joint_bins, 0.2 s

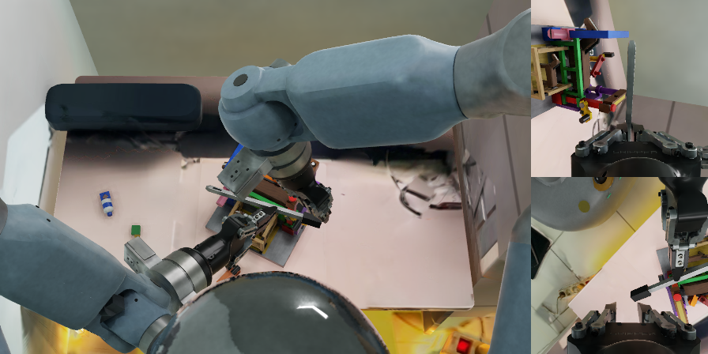R joints 56 73 -100 100 29 -30 -70, 393 -118 253, -9 -29 -95, 79 56 -24, 29. L joints -40 -69 126 -117 153 -23 52, 422 -50 211, 59 -70 -40, 34 -24 91, 8. Camera 5 8 1215, 43 -5 -90, -11 -99 0

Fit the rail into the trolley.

124 124 128 117 142 117 128 73 147 121 130 138 120 126 163 0
